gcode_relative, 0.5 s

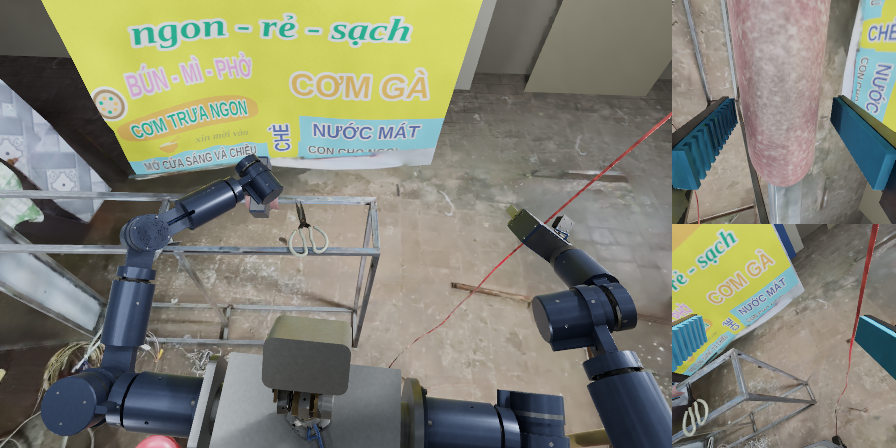R 384 -404 1343, 80 0 -60, -31 -85 -42, 92. L 628 219 995, 34 2 -94, 94 7 34, 58. Camera -82 -36 2047, 52 3 -85, 9 -100 2

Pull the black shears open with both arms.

T2 G91 G1 X-8.5 Y-0.8 Z26.7 A0.1 B-0.1 C-0.2 S74.4
